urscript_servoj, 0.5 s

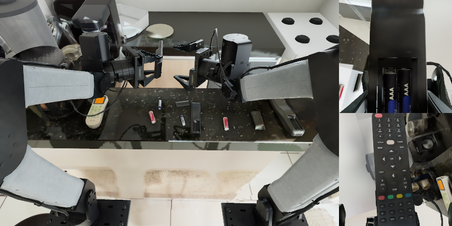R joints 16 95 47 35 -39 95, 401 -2 197, 55 82 -17, -28 -1 -96, 94. L joints -6 86 44 22 50 -81, 381 63 201, 52 -82 -22, 22 -12 97, 48. Camera -84 8 550, 62 3 -78, 3 -100 -1
servoj([0.2803, 1.6509, 0.8148, 0.6175, -0.6883, 1.6613]) # right
rq_move(11) # right
servoj([-0.0964, 1.5067, 0.7746, 0.3804, 0.8773, -1.4199]) # left
rq_move(130) # left

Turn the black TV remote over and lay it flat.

rq_move(8) # right
servoj([-0.1272, 1.5649, 0.7540, 0.5703, 0.8940, -1.6267]) # left
rq_move(248) # left
